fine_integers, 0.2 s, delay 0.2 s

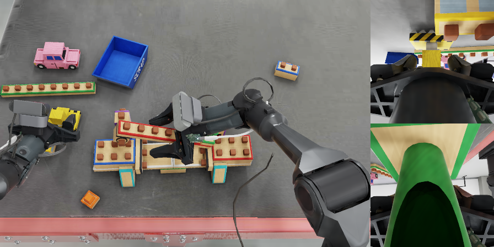R 336 25 124, -6 89 -45, -100 -3 7, 56. L 428 278 55, 82 -14 -55, 16 99 -1, 54. Camera -6 -4 840, 46 -5 -88, -4 -100 3
33556,2467,12373,-15536,15747,10376,5605,42776,27758,5463,1737,21466,-1018,5378

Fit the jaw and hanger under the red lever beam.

33538,2921,14226,-15349,15267,10374,5796,42462,27739,5234,1749,21555,-953,5426
